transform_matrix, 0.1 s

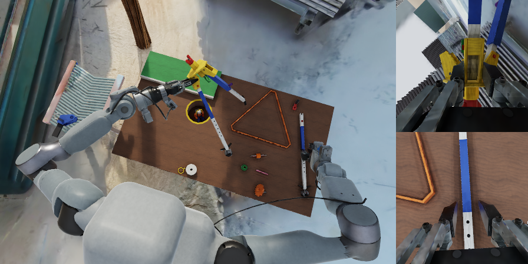R 503 -501 187, 47 12 -87, 25 -97 0, 33. L 553 69 503, 67 -73 -13, 39 50 -78, 22. Camera 115 -83 1541, 23 7 -97, 30 -95 0
right matrix: 0.845 0.252 0.471 0.503 0.222 -0.968 0.119 -0.501 0.486 0.003 -0.874 0.187; gripper: 0.033
left matrix: -0.629 0.387 0.675 0.553 -0.474 0.497 -0.727 0.069 -0.616 -0.777 -0.129 0.503; gripper: 0.022

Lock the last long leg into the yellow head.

right matrix: 0.846 0.252 0.469 0.505 0.221 -0.968 0.120 -0.499 0.484 0.002 -0.875 0.181; gripper: 0.034
left matrix: -0.629 0.388 0.674 0.553 -0.474 0.496 -0.728 0.069 -0.616 -0.777 -0.128 0.503; gripper: 0.000
